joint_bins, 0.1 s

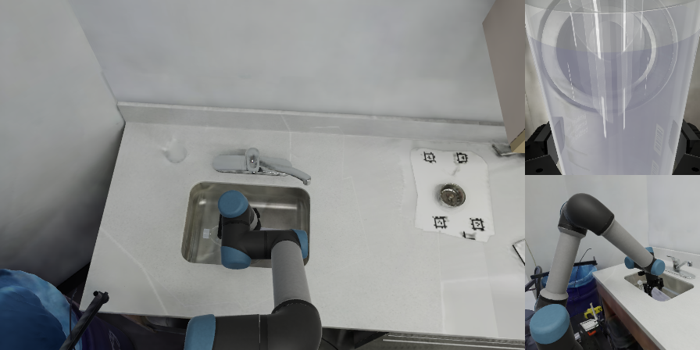R joints -179 -62 107 -135 -103 -85, 573 88 -79, -1 -22 -97, 100 -7 1, 68. Camera 131 75 1252, 45 0 -89, 0 -100 0

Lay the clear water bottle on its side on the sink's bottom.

128 128 129 127 128 128 85
